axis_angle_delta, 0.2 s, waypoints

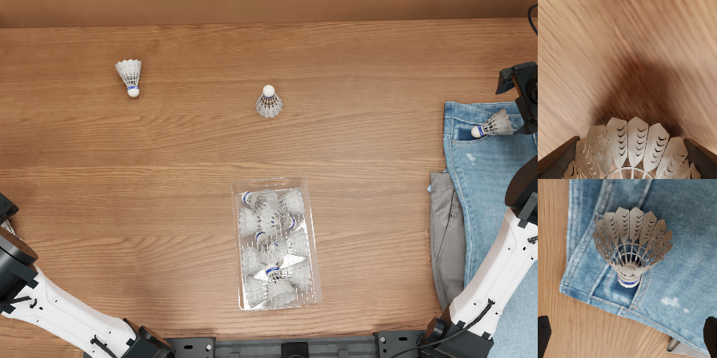R 439 -443 121, 9 10 -99, -97 -23 -11, 87. L 264 600 20, -5 17 -98, 78 -61 -14, 59. Camera 18 42 939, 34 0 -94, -3 -100 -1

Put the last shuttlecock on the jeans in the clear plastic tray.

right position: -0.2 -1.0 0.6; rotation: -0.94 -0.08 -0.33 1.4; gripper: 8.7
left position: 0.1 0.1 0.3; rotation: 0.75 -0.43 -0.51 0.5; gripper: 5.5
